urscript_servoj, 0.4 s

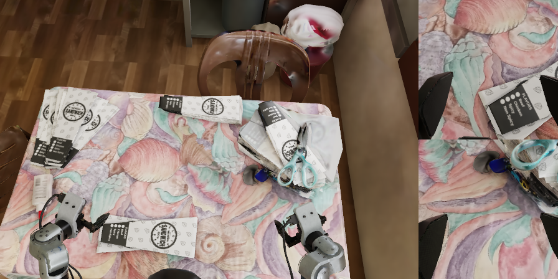R joints -30 -47 -24 -25 -10 79 80, 300 -252 161, 66 35 -67, 46 -89 -1, 82. L joints -19 57 35 -19 -7 75 -71, 280 289 147, 68 -34 -65, -42 -91 4, 82. Camera 71 -39 1061, 44 3 -90, 8 -100 1
servoj([-0.5158, -0.8129, -0.4224, -0.4317, -0.1776, 1.3751, 1.3990]) # right
rq_move(0) # right
servoj([-0.3254, 0.9957, 0.6057, -0.3375, -0.1151, 1.3018, -1.2348]) # left
rq_move(0) # left

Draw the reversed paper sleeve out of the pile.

servoj([-0.7276, -0.8870, 0.0780, -0.6355, -0.0280, 1.5327, 1.2940]) # right
servoj([-0.2603, 1.2001, 0.4140, -0.0213, -0.1073, 0.7557, -1.4603]) # left
